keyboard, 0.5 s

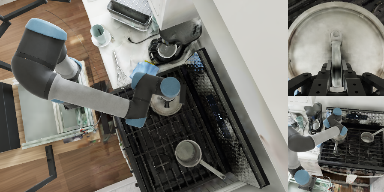R 128 888 125, 9 100 -1, -9 0 -100, 11. Camera 1092, 0 99 15, 100 0 0

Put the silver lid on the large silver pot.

> a3 f8 j3 x7
